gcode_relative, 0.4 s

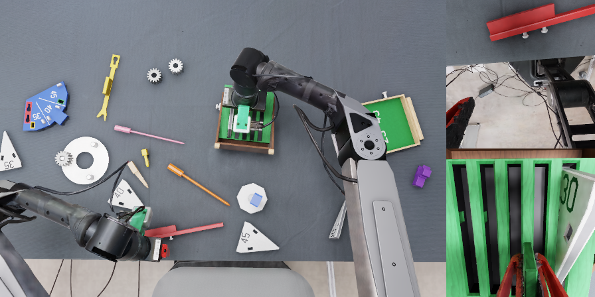R 492 -49 74, -18 2 -98, 13 99 -1, 7. L 134 196 157, -25 -6 -97, -8 -99 9, 98. Camera 279 0 995, 11 1 -99, -2 -100 -1

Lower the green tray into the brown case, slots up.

T1 G91 G1 X-11.6 Y1.9 Z-1.1 A0.0 B0.1 C-0.1 S0.0
